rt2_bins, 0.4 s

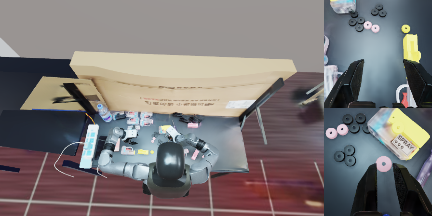R 264 -8 54, 39 46 -80, 75 -66 -2, 19. L 219 205 96, 2 -65 -76, -100 -3 1, 50. Camera -86 41 1152, 46 1 -89, 5 -100 1

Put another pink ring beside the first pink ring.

0 119 92 128 129 129 168 210 128 128 128 128 128 128 100
